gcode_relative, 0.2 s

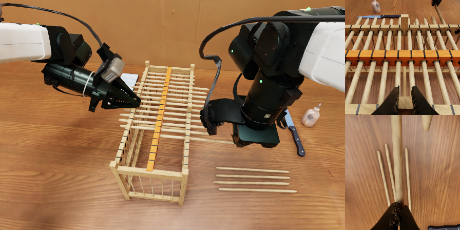R 264 -167 174, 7 -1 -100, 100 -4 7, 5. L 351 80 187, -4 -91 -42, -100 4 0, 12. Camera 23 -31 523, 66 3 -75, 7 -100 2

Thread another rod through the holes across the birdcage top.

T1 G91 G1 X0.9 Y0.7 Z0.0 A0.0 B0.0 C0.0 S0.0
T2 G91 G1 X0.0 Y0.0 Z0.0 A0.0 B0.0 C0.0 S0.0
